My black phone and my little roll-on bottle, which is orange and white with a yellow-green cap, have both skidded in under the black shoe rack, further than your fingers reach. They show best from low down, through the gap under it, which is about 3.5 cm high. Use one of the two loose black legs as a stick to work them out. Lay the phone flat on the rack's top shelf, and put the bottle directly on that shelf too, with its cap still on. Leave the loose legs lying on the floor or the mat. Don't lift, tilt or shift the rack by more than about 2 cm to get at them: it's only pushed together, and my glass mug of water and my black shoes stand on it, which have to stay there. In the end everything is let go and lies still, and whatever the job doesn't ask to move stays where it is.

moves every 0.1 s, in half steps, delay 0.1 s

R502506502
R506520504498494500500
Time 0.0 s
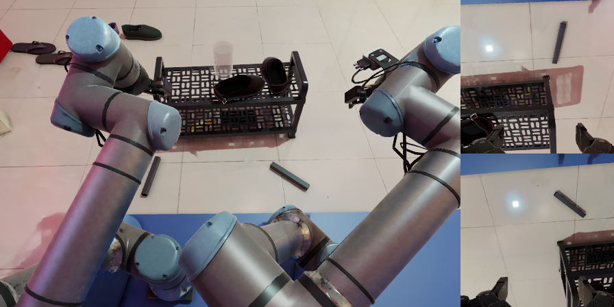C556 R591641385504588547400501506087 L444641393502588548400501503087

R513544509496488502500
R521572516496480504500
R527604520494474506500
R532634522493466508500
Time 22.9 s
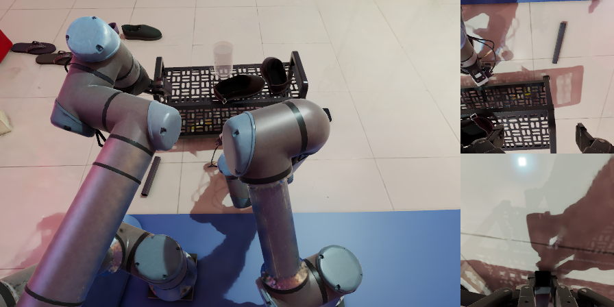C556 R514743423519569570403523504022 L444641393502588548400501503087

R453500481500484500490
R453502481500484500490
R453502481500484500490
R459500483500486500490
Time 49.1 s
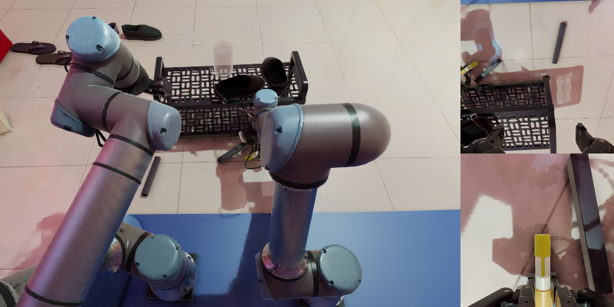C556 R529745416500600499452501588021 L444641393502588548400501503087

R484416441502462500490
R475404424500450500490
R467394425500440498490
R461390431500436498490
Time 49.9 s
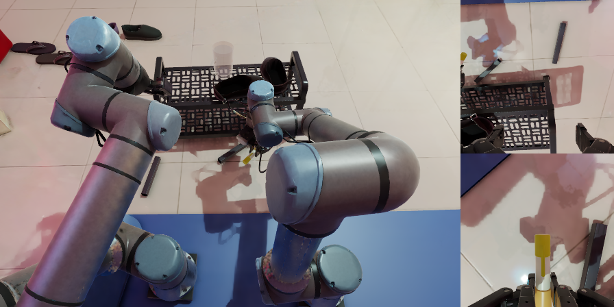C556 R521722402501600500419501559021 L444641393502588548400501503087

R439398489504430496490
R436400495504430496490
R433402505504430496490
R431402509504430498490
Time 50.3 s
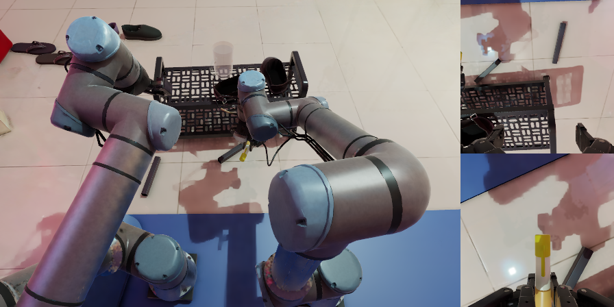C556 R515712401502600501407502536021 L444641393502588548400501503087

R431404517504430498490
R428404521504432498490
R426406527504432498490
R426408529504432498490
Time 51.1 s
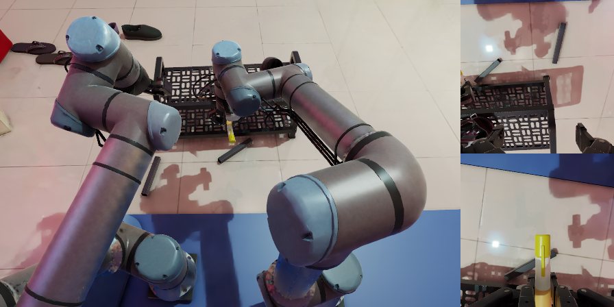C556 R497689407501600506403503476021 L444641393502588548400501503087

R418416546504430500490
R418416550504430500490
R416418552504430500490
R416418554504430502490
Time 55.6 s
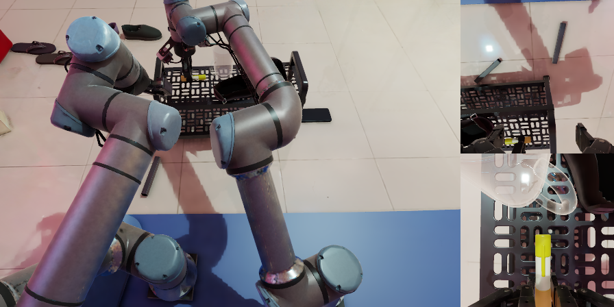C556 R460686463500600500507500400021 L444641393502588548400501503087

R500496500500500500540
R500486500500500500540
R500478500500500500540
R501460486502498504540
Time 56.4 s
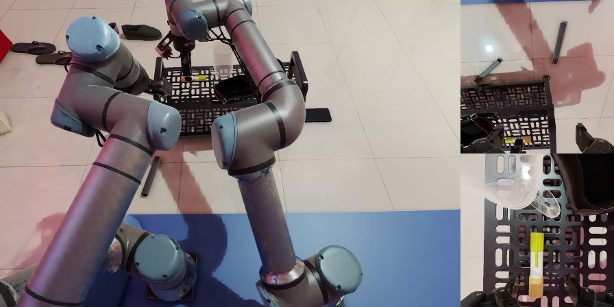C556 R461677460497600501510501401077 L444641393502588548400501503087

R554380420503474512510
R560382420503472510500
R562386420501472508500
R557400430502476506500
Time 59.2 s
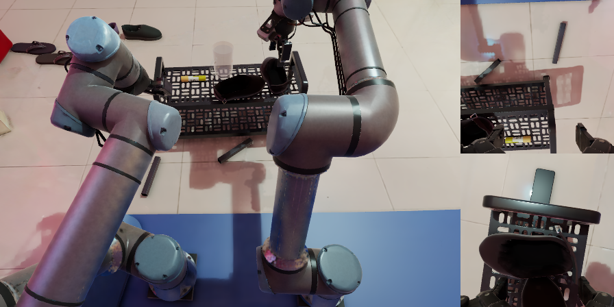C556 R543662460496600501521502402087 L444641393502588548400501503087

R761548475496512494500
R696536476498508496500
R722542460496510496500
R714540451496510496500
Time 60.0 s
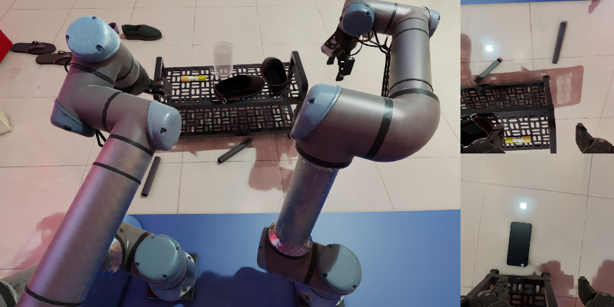C556 R594672452500600498514498401087 L444641393502588548400501503087

R521502493
R508500499
hold
hold
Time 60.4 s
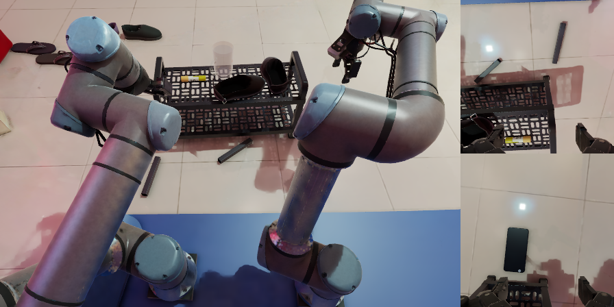C556 R598673451500600498513498401087 L444641393502588548400501503087

hold
R501518510
R504568534500502500500
R507642563500504500500
R508726589500508500500
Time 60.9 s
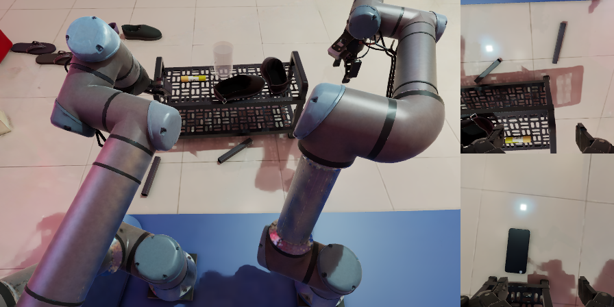C556 R599677453500600499512499401087 L444641393502588548400501503087

R504700577500506500500
R498748580502508500500
R491780572502508500500
R490730553500506500500
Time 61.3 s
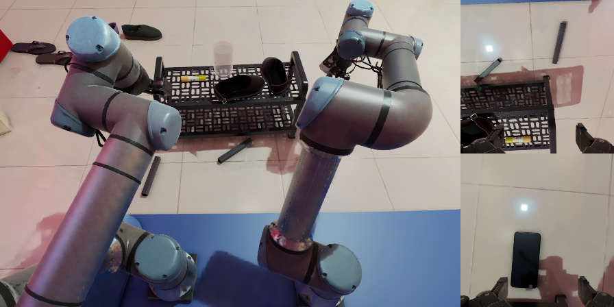C556 R600703464500600500509500400087 L444641393502588548400501503087

R485746543500506500500
R482730529500506500500
R483696519
R485644511
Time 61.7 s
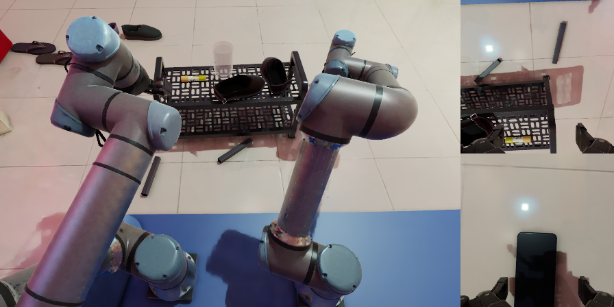C556 R598732469501600500507500400087 L444641393502588548400501503087

R488592503
R492552501
R494528500
R496516500
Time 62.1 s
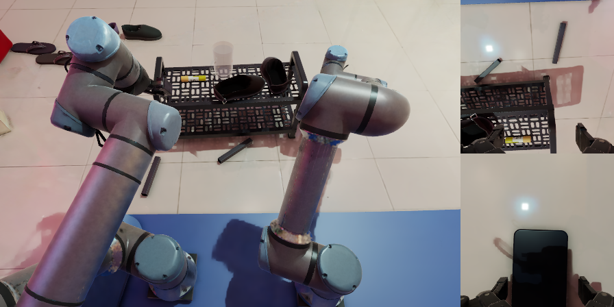C556 R597742470501600500506500400087 L444641393502588548400501503087

R496512498
R496508498
R496504498
hold
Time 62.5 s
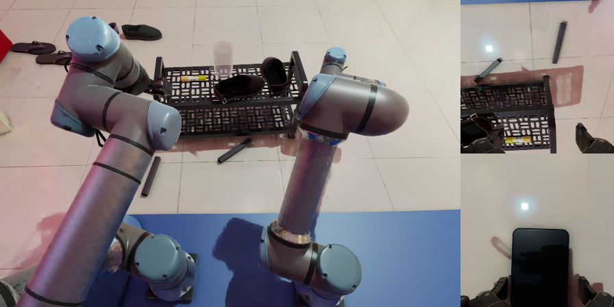C556 R597743469501600500506500400087 L444641393502588548400501503087

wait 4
R502510502
R501530508500504500500
R503540510
R503536510
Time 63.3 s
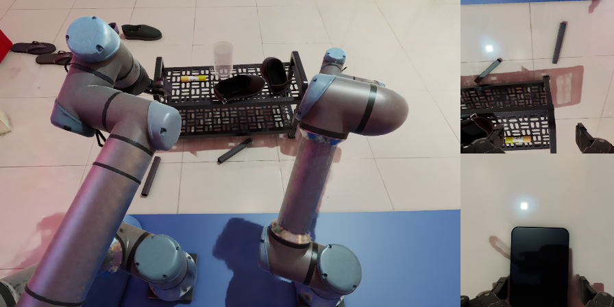C556 R597745469500600499505499400087 L444641393502588548400501503087

R501524508
R502514506
R502508504
R502504504
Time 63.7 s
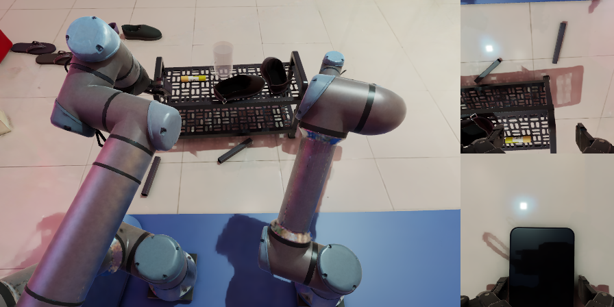C556 R597748470500600499504499400087 L444641393502588548400501503087

hold
hold
hold
hold
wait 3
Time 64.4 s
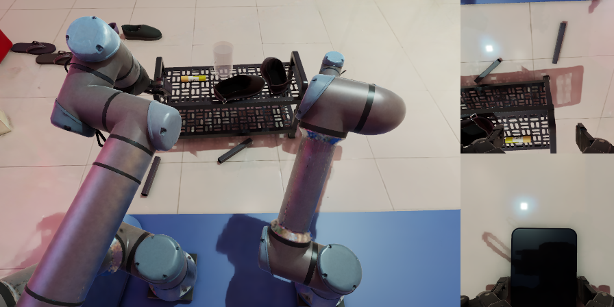C556 R597748471500600500504500400087 L444641393502588548400501503087

R500498498500502500460
R500498498500502500460
R500498498500502500460
R500498498
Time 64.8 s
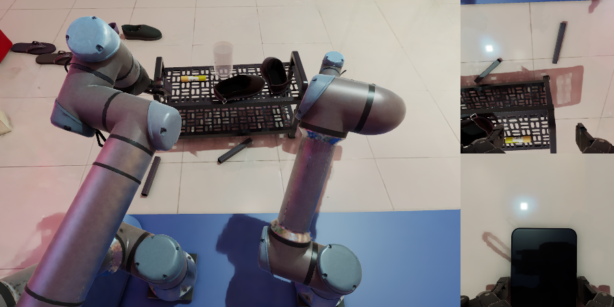C556 R597748471501600500504500400079 L444641393502588548400501503087

R498500500500500500460
R500498500500500500460
R500498500500500500460
hold
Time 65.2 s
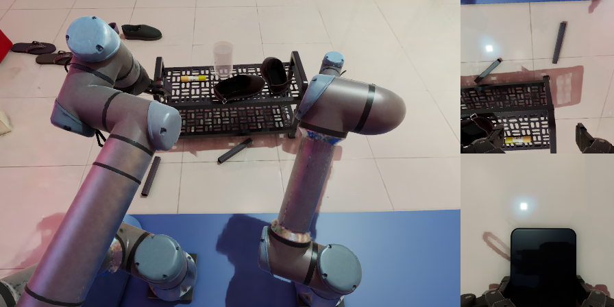C556 R597748470500600500503500400079 L444641393502588548400501503087

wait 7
R500488500
R500476500
R508454501
R516434501502502502490
R528402500502504504490
R536378501502504506490
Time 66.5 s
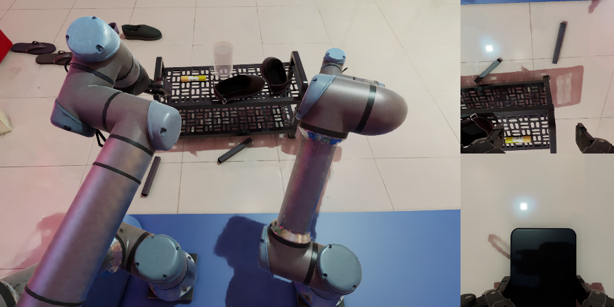C556 R597744470500600500503500400079 L444641393502588548400501503087

R540354499502506506490
R540338497501506508490
R534328495503506508490
R529322492503508508490
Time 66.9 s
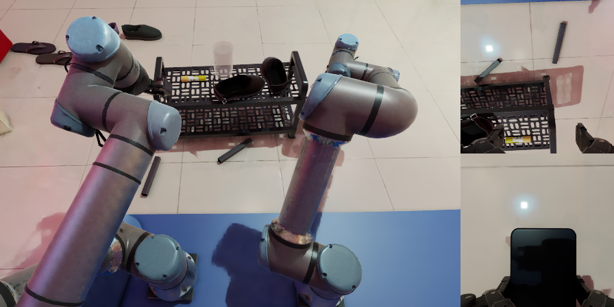C556 R602727470498600501501501400079 L444641393502588548400501503087

R519318489503508508490
R509318487503506510490
R499318484503506510490
R489318481501506510490
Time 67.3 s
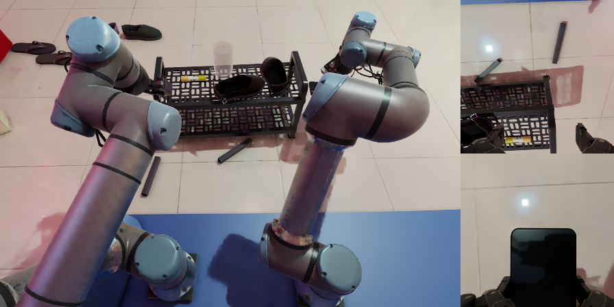C556 R604706469494600502498502400079 L444641393502588548400501503087

R478320478501506512490
R468320476501506512490
R471364482501504510490
R463370479501504508490
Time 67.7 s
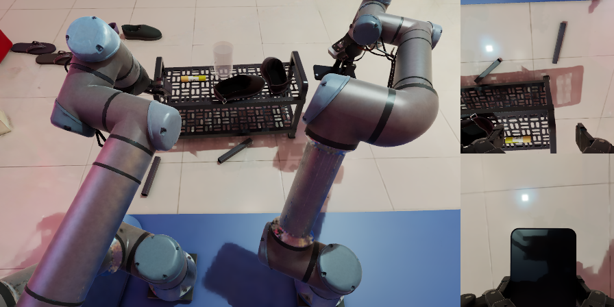C556 R602682467489599503495502400079 L444641393502588548400501503087

R457374479501502508490
R453384479501502508490
R451390480501502508490
R459414483501502508490
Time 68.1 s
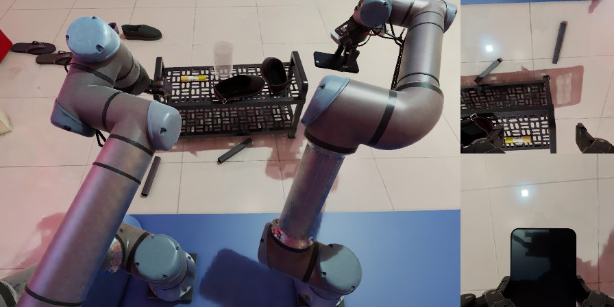C556 R598669465486599503494503400079 L444641393502588548400501503087

R467434488
R477458492
R486474495
R492486497
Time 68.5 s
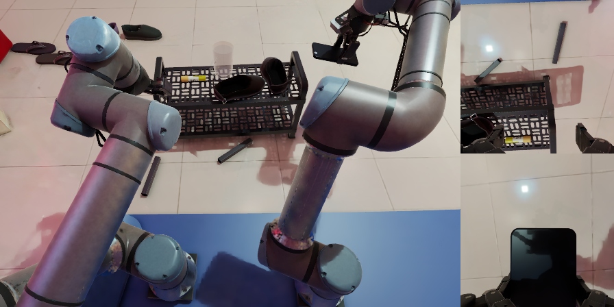C556 R593660463483598504494503400079 L444641393502588548400501503087

R496494500
R496496500
R498498502
R480498503
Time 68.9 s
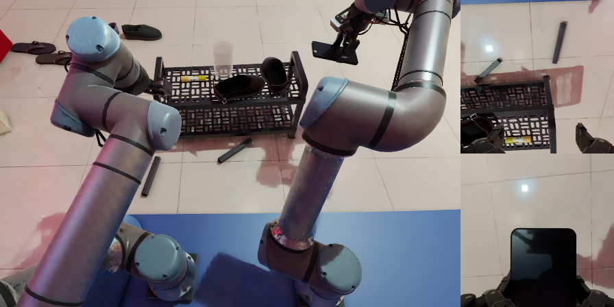C556 R593659463483598504494503400079 L444641393502588548400501503087

R431494507498498498490
R355490509494494496490
R267484507490492493490
R293486505492492493490
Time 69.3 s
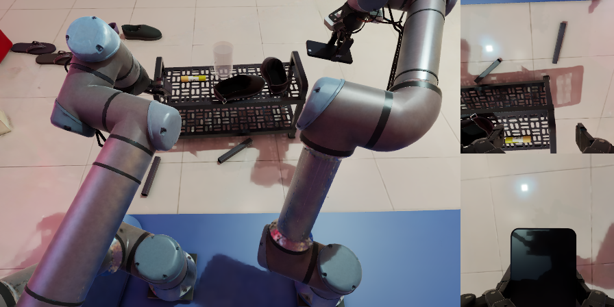C556 R585658463483599503494502400079 L444641393502588548400501503087

R230484490491492491490
R294492489492494493490
R230486466491492491490
R292492469492494493490
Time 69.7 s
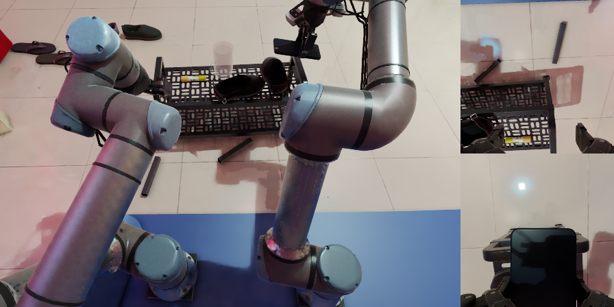C556 R553655463487599499498499400079 L444641393502588548400501503087

R226486440493492489490
R289490448495494492490
R229486416495492490490
R293490431497494492490
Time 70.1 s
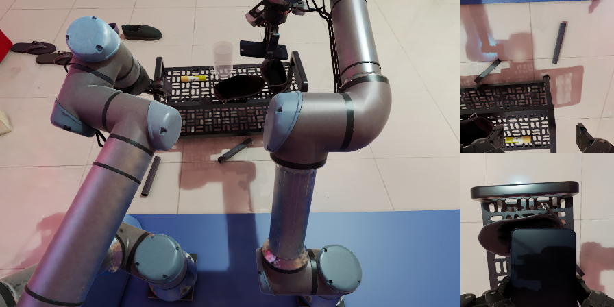C556 R527653458490599497501497400079 L444641393502588548400501503087

R247486397497492490490
R309490418497494492490
R278488387497492490490
R273486369499492488490
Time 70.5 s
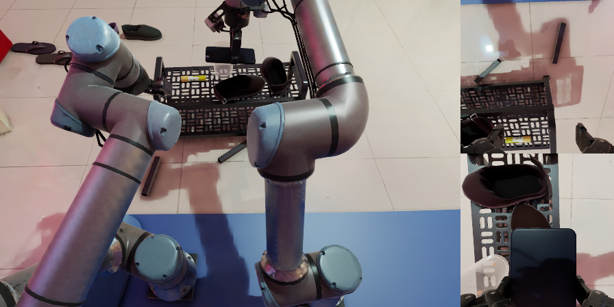C556 R499651447494600495503495400079 L444641393502588548400501503087

R317490392499492490490
R331492391501494490490
R374494413500494494490
R412498437
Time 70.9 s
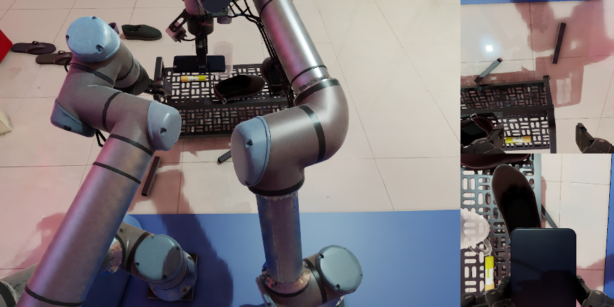C556 R476649433498600495506495400079 L444641393502588548400501503087

R447502462
R471504480
R487504491
R494506498
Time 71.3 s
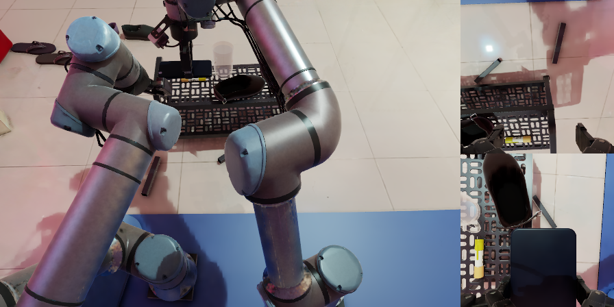C556 R467648427499600495508495400079 L444641393502588548400501503087

R500506502
R504504504
R506502504
R506500504
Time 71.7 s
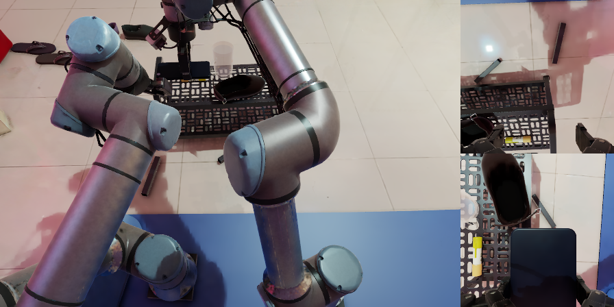C556 R466649427499600495508495400079 L444641393502588548400501503087

R506500504
R504500504
hold
hold
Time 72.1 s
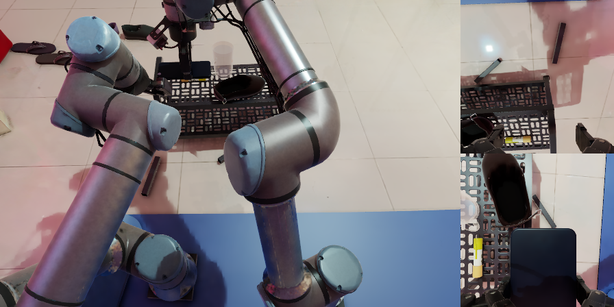C556 R467649427499600495508495400079 L444641393502588548400501503087

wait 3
R495516508
R490560531502500498490
R482622561504502498490
R478684583506502498490
R477724593508502499490
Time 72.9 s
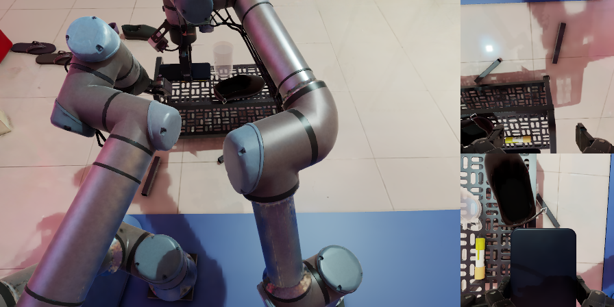C556 R466655431500600496508496400079 L444641393502588548400501503087

R482730585508500499490
R489696567508500499490
R495638542
R498586524
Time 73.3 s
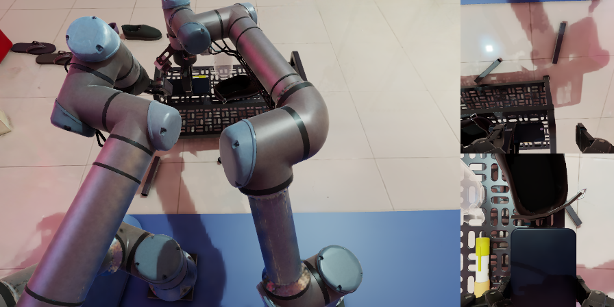C556 R463683442500600500507500400079 L444641393502588548400501503087

R501546510
R502524504
R502512502
R502506500
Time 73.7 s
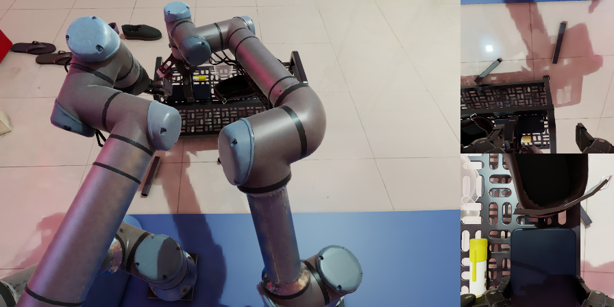C556 R463688443500600501507501400079 L444641393502588548400501503087

R502504500
hold
hold
R500500500498500500514
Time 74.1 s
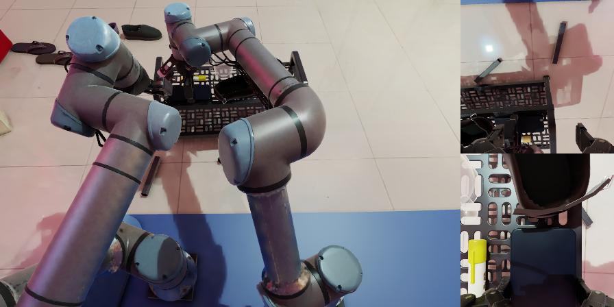C556 R463689443500600500507500400079 L444641393502588548400501503087

R500498500500500500508
R498498500500500500508
R498496500500500500508
R498496500500500500508
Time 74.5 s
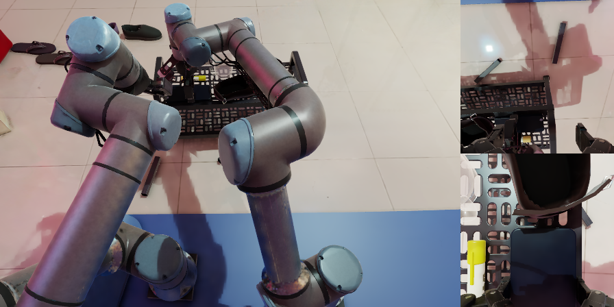C556 R463689443500600500507500400088 L444641393502588548400501503087

hold
hold
hold
hold
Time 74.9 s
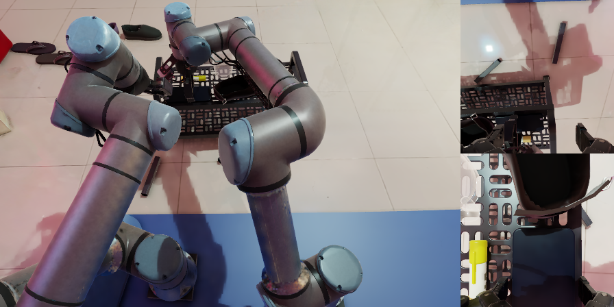C556 R463689443501600500507500400087 L444641393502588548400501503087

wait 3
R500490500
R500478500
R502454498
R502434496
R509406487
R514382475
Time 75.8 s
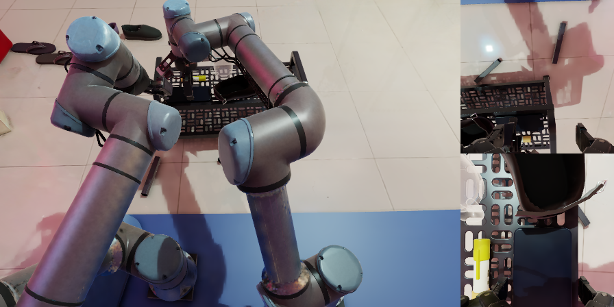C556 R463685443501600500507500400087 L444641393502588548400501503087

R525364456
R534356440
R542366425
R548376415
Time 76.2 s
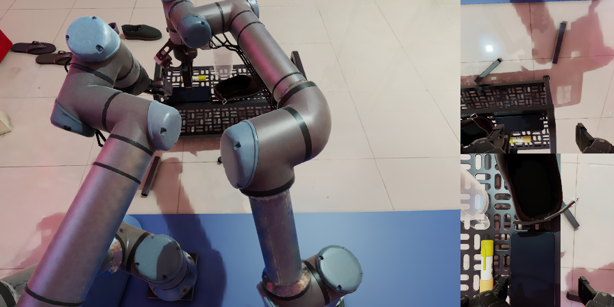C556 R465671439501600500507500400087 L444641393502588548400501503087

R546398417
R546418421
R537440437
R530456452
